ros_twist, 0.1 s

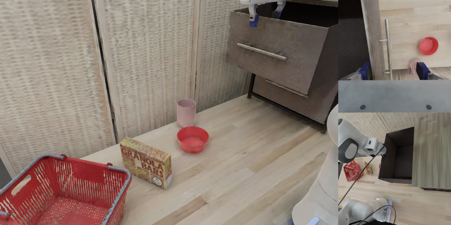R 384 -144 430, 0 0 -100, 5 100 0, 79. Camera -72 490 566, 72 -45 -53, -54 -84 -2

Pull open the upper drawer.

twist: {linear: {x: 0.000, y: -0.005, z: 0.133}, angular: {x: 0.00, y: 0.00, z: 0.00}}
gripper: {position: 0.079}
